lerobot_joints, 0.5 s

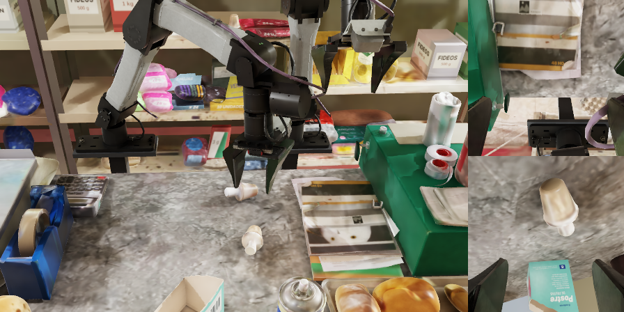R joints 54 120 104 -66 7 -97, 302 97 119, 19 6 -98, 48 87 14, 64. L joints 10 85 110 -88 4 10, 270 272 316, 45 1 -89, -2 -100 -2, 87. Camera 1034 5 700, -82 6 -57, 6 100 2
{"right_j1.pos": 54.4, "right_j2.pos": 119.6, "right_j3.pos": 103.9, "right_j4.pos": -65.6, "right_j5.pos": 6.9, "right_j6.pos": -96.8, "right_grip.pos": 74, "left_j1.pos": 10.2, "left_j2.pos": 85.0, "left_j3.pos": 109.6, "left_j4.pos": -88.0, "left_j5.pos": 4.2, "left_j6.pos": 10.3, "left_grip.pos": 100}

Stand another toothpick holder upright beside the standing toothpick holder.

{"right_j1.pos": 51.9, "right_j2.pos": 131.7, "right_j3.pos": 115.1, "right_j4.pos": -70.7, "right_j5.pos": 8.0, "right_j6.pos": -111.8, "right_grip.pos": 83, "left_j1.pos": 10.2, "left_j2.pos": 85.0, "left_j3.pos": 109.6, "left_j4.pos": -88.0, "left_j5.pos": 4.2, "left_j6.pos": 10.3, "left_grip.pos": 100}
